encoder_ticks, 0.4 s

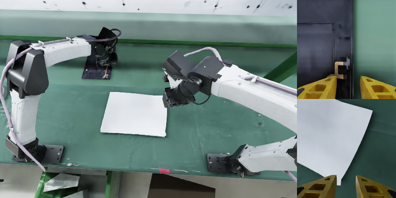R joints 47 92 72 -58 -7 30, 209 -140 129, 6 25 -97, 32 -92 -22, 21. L joints -28 137 106 -38 -11 -26, 493 174 7, 41 1 -91, 1 -100 -1, 25. Camera -18 -70 653, 41 3 -91, 5 -100 -1
2587,3092,2867,1394,1968,2392,21,1728,3609,3257,1621,1921,1747,25

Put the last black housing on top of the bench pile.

2400,2873,2689,1325,2029,2032,21,1731,3612,3253,1624,1927,1755,26
